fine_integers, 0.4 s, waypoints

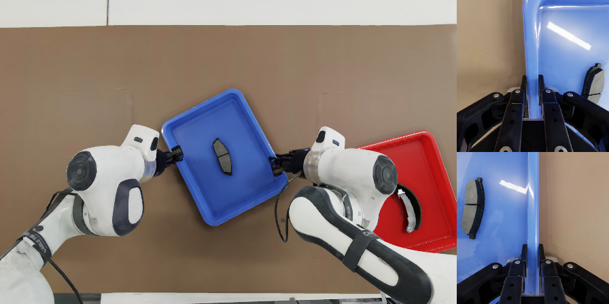R 509 -128 36, 16 45 -88, 42 -84 -35, 16. L 514 152 31, 14 -32 -94, 40 -85 35, 16. Camera 441 -4 865, 11 1 -99, -1 -100 -1
50905,-12819,3570,-26429,-5291,-3564,1571,51386,15216,3091,27257,6061,909,1572

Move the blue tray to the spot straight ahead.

50986,-13409,3000,-26505,-5024,-3906,0,51978,15015,2876,27300,6130,1042,3
